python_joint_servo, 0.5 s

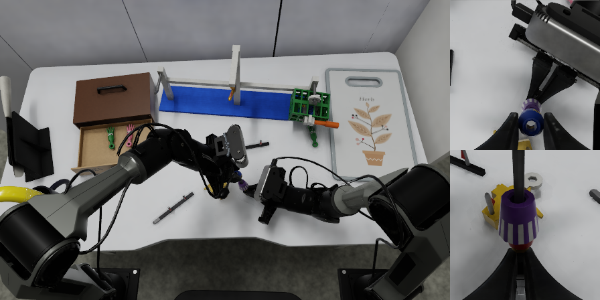R joints 32 108 -25 -38 -44 3, 235 -33 38, 30 77 -56, 93 -36 0, 5. L joints -36 96 -63 -34 44 66, 247 4 142, -1 -55 -84, -98 -16 11, 20. Camera 3 -5 844, 40 4 -92, 0 -100 -4
right.servo_j([0.552, 1.888, -0.437, -0.665, -0.775, 0.048])
right.gripper.move(0.005)
left.servo_j([-0.627, 1.678, -1.102, -0.597, 0.770, 1.151])
left.gripper.move(0.020)

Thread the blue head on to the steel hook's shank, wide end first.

right.servo_j([0.552, 1.889, -0.435, -0.666, -0.779, 0.042])
right.gripper.move(0.000)
left.servo_j([-0.637, 1.701, -1.075, -0.626, 0.719, 1.182])
left.gripper.move(0.000)
